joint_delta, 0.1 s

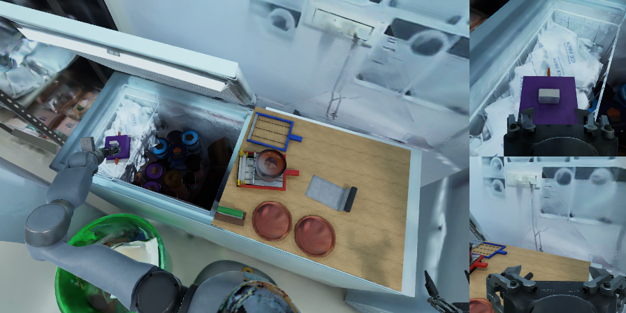R joints -122 55 121 120 64 -33 -54, 297 -472 312, 91 31 -27, 33 -94 2, 103. L joints 156 4 -89 -57 -105 20 9, 443 804 -67, 56 25 -79, 42 -91 1, 65. Camera 104 57 1068, 39 14 -91, 33 -95 0

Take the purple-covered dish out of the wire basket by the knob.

L531553513581470490538493
